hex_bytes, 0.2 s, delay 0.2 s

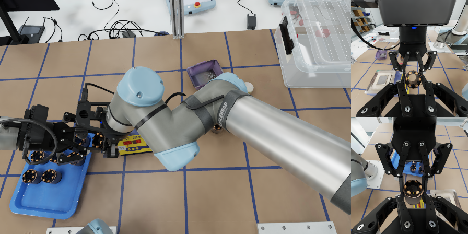R -237 552 175, -53 85 -6, -12 0 99, 51. L -252 529 172, 78 62 9, 12 0 -99, 51. Camera 793, -5 91 41, 100 6 0

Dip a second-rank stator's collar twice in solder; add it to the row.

7FA8057CA80C80C80ADF780F8017C5800800800345
